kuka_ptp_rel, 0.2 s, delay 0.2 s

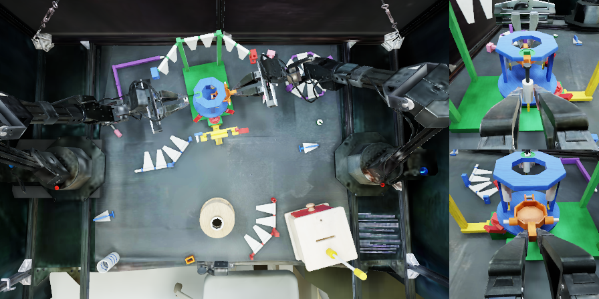R joints -52 21 32 -79 -58 38, 224 -51 100, -18 92 -34, 98 20 1, 8. L joints 43 12 61 32 -65 -9, 192 105 111, 22 -96 -16, -97 -22 0, 11. Camera -20 6 857, 9 -2 -100, -1 -100 2

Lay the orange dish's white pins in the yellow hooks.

R: PTP_REL {A1 0.43, A2 0.10, A3 -0.24, A4 0.29, A5 0.28, A6 0.11}
R: GRIP(0.0)
L: GRIP(0.0)
